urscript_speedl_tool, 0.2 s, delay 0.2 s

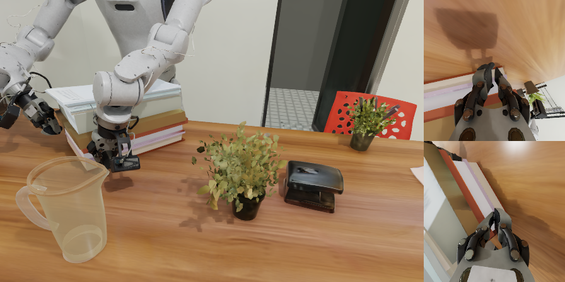R -474 432 772, 67 70 -25, -70 70 8, 0. L -294 456 641, -34 94 8, -77 -22 -60, 0. Camera 498, 2 50 87, 100 -4 0

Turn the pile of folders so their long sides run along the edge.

speedl(in_tool([-0.019, -0.012, 0.005, -0.01, 0.01, 0.01]), a=5) # right
rq_move(255) # right
speedl(in_tool([-0.018, 0.005, -0.004, 0.00, 0.00, 0.00]), a=5) # left
rq_move(255) # left
